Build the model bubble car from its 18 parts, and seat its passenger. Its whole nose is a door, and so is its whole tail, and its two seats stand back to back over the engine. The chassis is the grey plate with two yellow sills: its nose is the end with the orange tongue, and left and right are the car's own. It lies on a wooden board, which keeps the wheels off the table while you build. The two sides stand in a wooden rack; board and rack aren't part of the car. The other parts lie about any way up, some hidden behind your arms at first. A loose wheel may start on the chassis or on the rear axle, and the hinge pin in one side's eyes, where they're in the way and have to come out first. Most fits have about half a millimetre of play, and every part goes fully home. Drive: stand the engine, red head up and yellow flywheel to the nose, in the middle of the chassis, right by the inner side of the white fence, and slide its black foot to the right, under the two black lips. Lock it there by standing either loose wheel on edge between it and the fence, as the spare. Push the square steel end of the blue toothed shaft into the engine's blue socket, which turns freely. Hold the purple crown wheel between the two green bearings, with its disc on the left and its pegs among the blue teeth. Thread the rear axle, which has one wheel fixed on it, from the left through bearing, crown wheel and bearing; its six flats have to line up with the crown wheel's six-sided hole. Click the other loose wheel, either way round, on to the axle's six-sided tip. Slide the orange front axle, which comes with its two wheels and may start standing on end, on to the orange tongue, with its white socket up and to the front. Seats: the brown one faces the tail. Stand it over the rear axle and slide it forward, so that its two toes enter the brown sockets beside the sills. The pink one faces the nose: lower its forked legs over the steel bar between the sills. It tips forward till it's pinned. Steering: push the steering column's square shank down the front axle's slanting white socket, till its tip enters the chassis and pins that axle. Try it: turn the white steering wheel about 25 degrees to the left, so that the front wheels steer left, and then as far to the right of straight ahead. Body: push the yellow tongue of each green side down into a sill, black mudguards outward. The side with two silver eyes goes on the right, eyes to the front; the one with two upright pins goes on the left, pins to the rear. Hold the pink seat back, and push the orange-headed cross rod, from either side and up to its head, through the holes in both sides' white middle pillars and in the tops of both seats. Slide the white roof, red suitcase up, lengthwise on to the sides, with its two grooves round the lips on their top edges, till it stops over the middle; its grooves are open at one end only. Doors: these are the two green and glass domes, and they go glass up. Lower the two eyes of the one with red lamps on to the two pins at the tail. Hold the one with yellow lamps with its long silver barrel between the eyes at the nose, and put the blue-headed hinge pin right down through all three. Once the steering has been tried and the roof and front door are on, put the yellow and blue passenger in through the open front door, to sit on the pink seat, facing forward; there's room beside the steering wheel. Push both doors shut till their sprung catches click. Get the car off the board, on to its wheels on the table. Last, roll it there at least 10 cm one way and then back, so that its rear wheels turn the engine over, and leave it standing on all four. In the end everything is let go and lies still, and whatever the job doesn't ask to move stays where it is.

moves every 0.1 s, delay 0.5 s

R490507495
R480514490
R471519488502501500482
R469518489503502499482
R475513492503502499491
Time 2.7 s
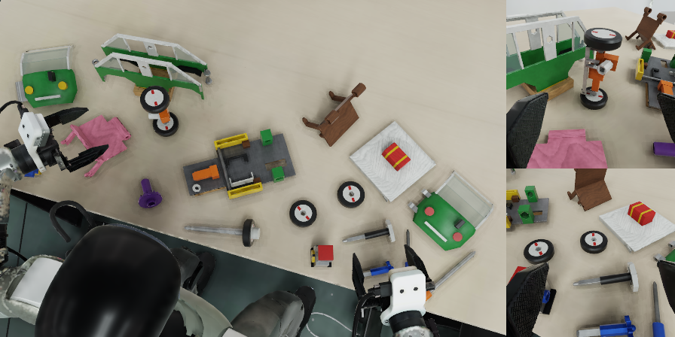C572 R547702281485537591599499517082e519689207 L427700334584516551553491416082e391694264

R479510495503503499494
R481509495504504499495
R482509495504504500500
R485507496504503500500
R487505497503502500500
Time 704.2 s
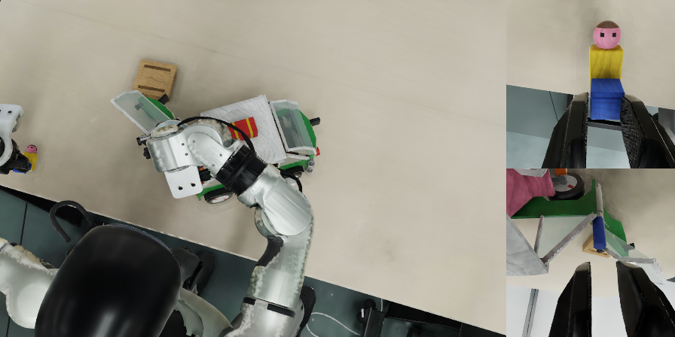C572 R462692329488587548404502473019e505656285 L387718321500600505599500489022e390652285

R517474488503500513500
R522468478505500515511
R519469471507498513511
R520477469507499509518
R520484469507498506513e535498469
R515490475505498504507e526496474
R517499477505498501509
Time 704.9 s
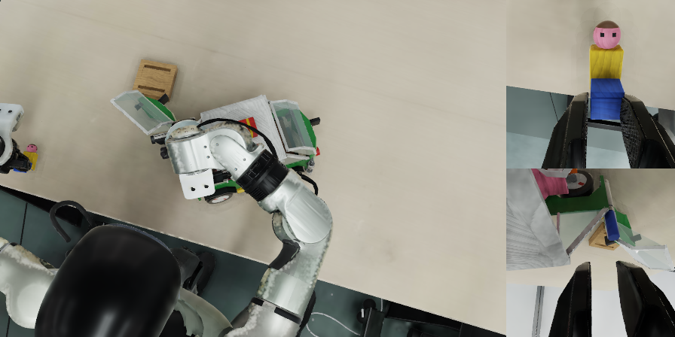C572 R468687327482584551403494476021e513656282 L388718321500600505599500489022e390652285

R519507476504498500509
R526509475506499498505
R524512480506497496500
R521515485505497495500
R517515490504497495500
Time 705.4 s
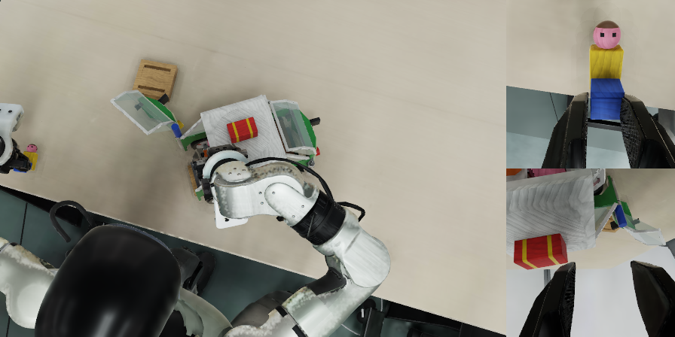C572 R480680316474577559404486476043e530657270 L388718321500600505599500489022e390652285

R515512493504498495500
R509506496503498497500
R507506498502498496500
R507508499501498496500
R509510498500499496500
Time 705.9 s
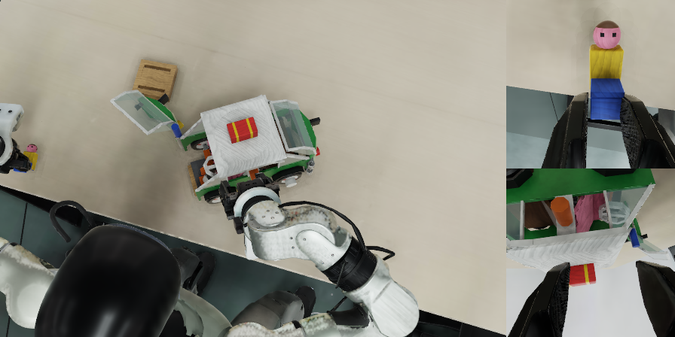C572 R491686306476575562404490474049e538661256 L388718321500600505599500489022e390652285

R508509499501499496500
R507507499501499497500
R507507499500499497500
R507507499500500497500
R506507499500500497500
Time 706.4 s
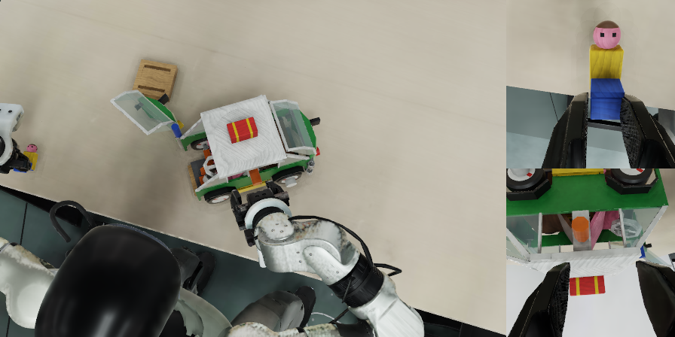C572 R494690304478574563404496471049e539663251 L388718321500600505599500489022e390652285

R504505499
R503503500
R502502500
R502502500
R502502499
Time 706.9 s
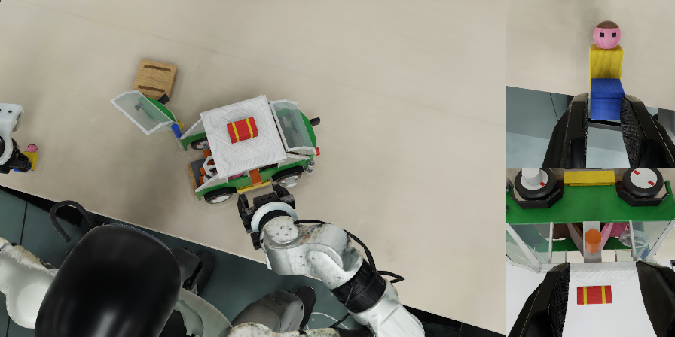C572 R497692304480574564404499470049e540664249 L388718321500600505599500489022e390652285

R502502499
R501502500
hold
hold
R498506506499500500477
R497510512499500500477
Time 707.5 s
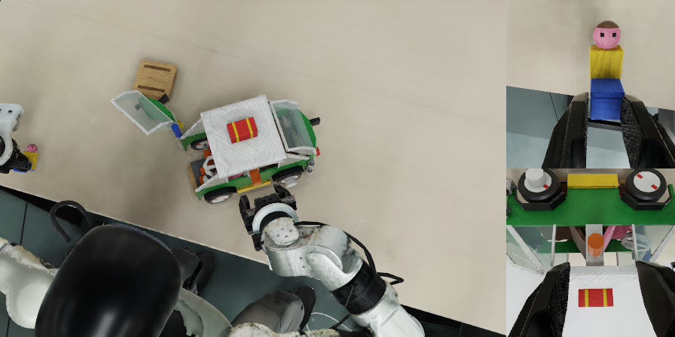C572 R498693304480574564405501470049e540664248 L388718321500600505599500489022e390652285

R498511515499501499487
R500510513
R500509510
R500508508
R501505505
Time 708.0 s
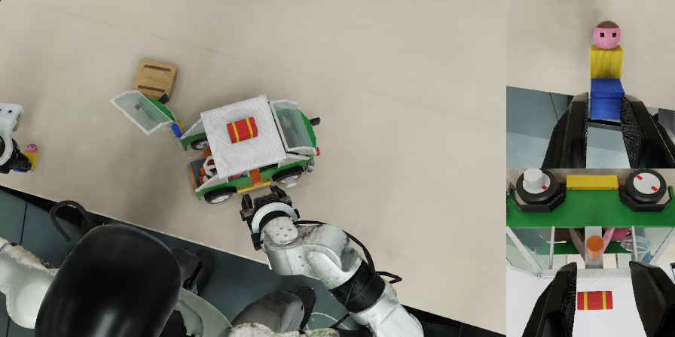C572 R497694305480575563405500469034e540665249 L388718321500600505599500489022e390652285

R500505504
R499505504
R498506505
R499506505
R500504504500500500474
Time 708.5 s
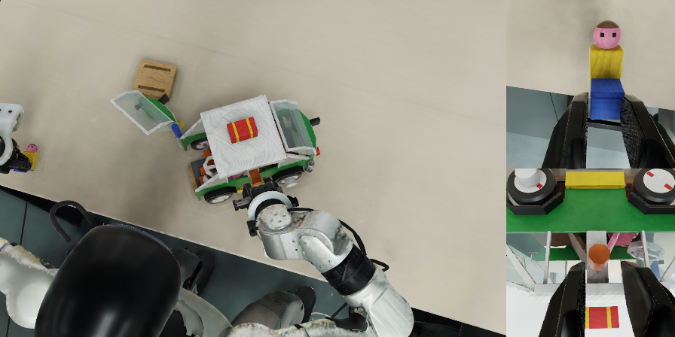C572 R496698309481575563404501470027e538669254 L388718321500600505599500489022e390652285

R500502502500500500474
R500500501500500500485
R500501500500500500485
R500500500500500500485
hold
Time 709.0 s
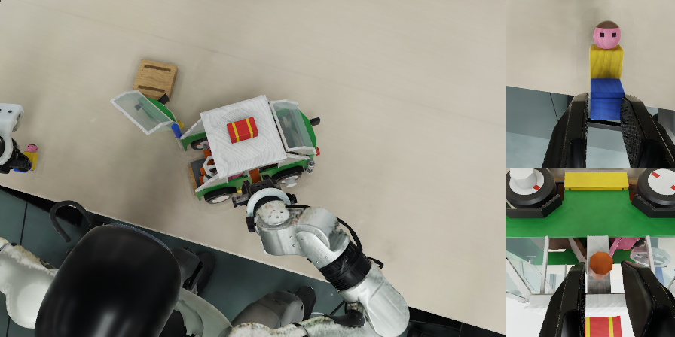C572 R496700311482575563404501471021e537670255 L388718321500600505599500489022e390652285

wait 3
L503496500506504495490
L507492500511508490490
L512489501515511488490
L517489502515513488490
L521489502516513488490
L523489502516513488490
L527489501516513487490
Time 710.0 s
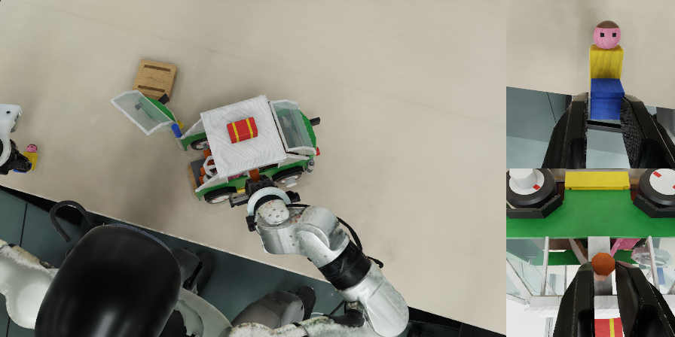C572 R496701311481575563404501470016e537671255 L388717321504600509599497487022e389652282

L528490500516513488490
L529492498515513488490
L531493497515513488490
L532494497515513487490
L533495496516513487490
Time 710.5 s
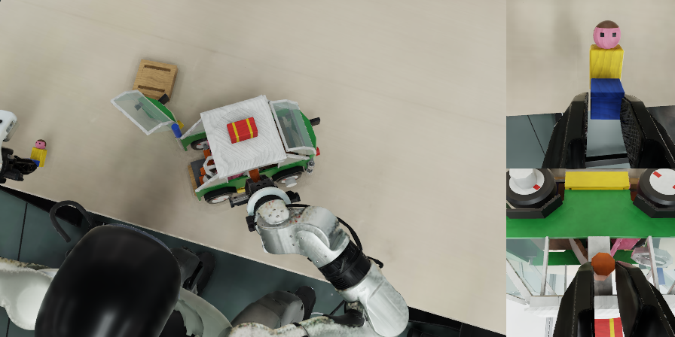C572 R496701311481575563404501470016e537671255 L395712320526592529594483470022e383652269

L534496496515513487490
L535497495515513487490
L535498495515512487490
L534500494515512487490
L535501493514512488490
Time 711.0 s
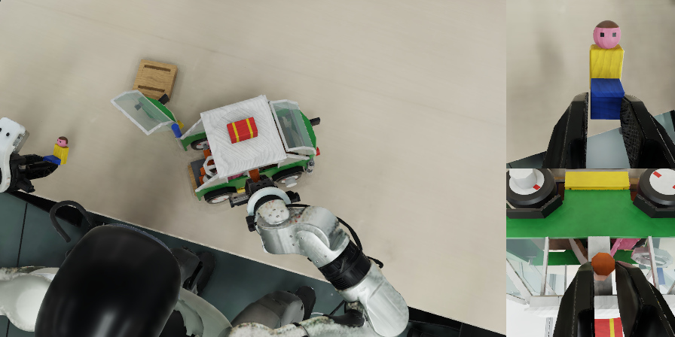C572 R496701311481575563404501470016e537671255 L406709320549576544583476449022e381656260

L535502492514512488490
L535503492514513487490e503531500
L535505492514513487490e506535502
L533508493513512488490
L532510492512512489490
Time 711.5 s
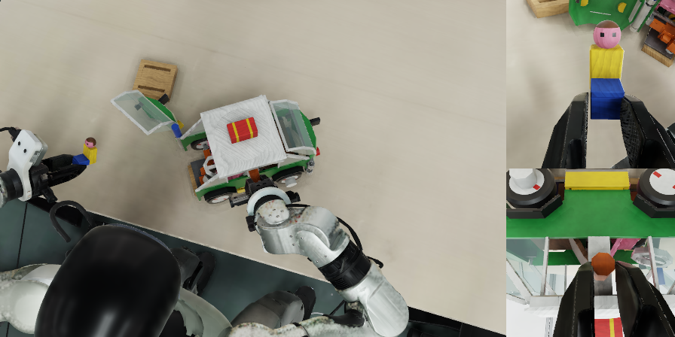C572 R496701311481575563404501470016e537671255 L422707320571549550566477429022e381666256

L532509494513512489490
L532510494513513489490
L521508494508509494490
L518508494507508495490
L518504496507507495490
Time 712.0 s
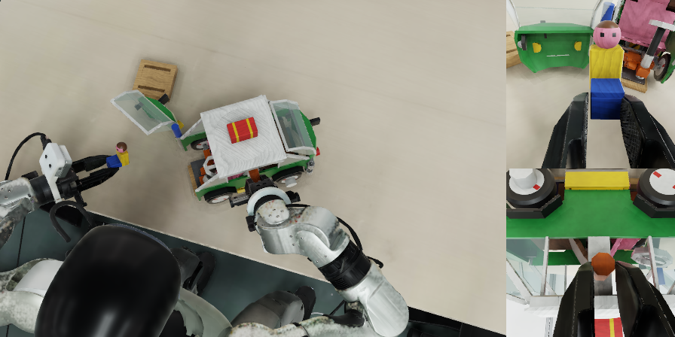C572 R496701311481575563404501470016e537671255 L435707320586524546550483415022e384679257

L520503499508507493490
L515503497506506495490
L512503497504505497490
L510501498503503499490
L510499498502503499490
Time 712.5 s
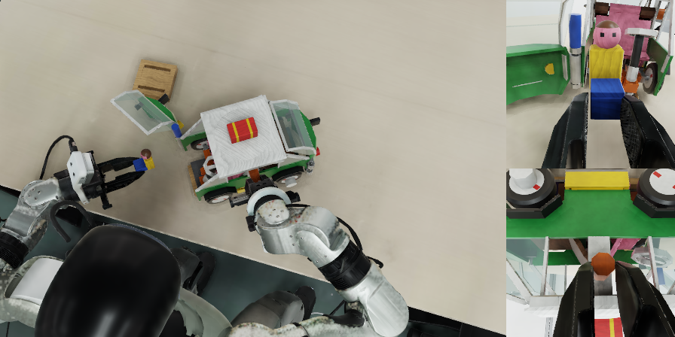C572 R496701311481575563404501470016e537671255 L446710320593504537537492407022e390692261

L510499499502502498490
L510498499502502498490
L510499499502502498490
L507498498
L505498498
